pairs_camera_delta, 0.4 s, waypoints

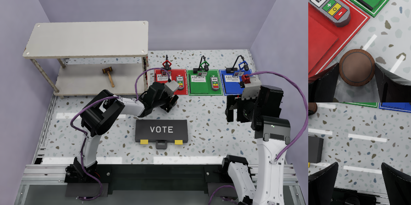R 322 31 808, -8 -30 95, 99 -13 4, 75. L 86 -12 1090, 67 -23 71, 64 66 -39, 63. Camera 964, -2 -49 -87

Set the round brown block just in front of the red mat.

R: grip=+1 | L: position x=+1 y=+0 z=-1 rotation rx=+0.1 ry=+0.1 rz=-0.1 grip=-36
